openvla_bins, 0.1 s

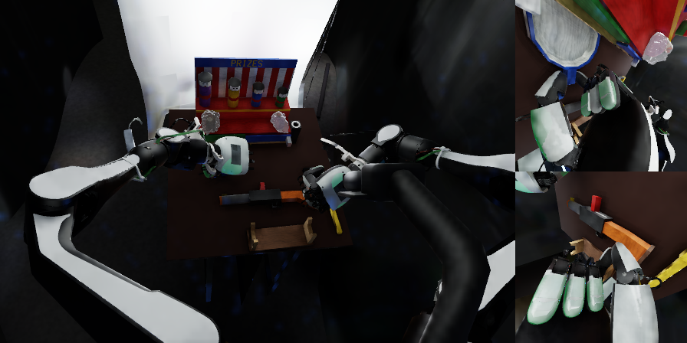R 127 46 880, -20 49 85, 62 -60 50, 0, tips 46 84 64, 46 60 67, 21 76 6, 35 73 -11, 48 72 -25. L -94 -2 931, -12 61 79, 95 -15 26, 15, tips 32 -90 71, 31 -49 73, 20 -73 13, 36 -71 1, 49 -73 -16. Camera 800, 13 -54 -83

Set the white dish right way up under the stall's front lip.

128 128 128 128 128 128 0 128 128 128 128 128 128 128 128 128 128 128 128 128 128 128 128 128 128 128 128 128 0 128 128 128 128 128 128 128 128 128 128 128 128 128 128 128
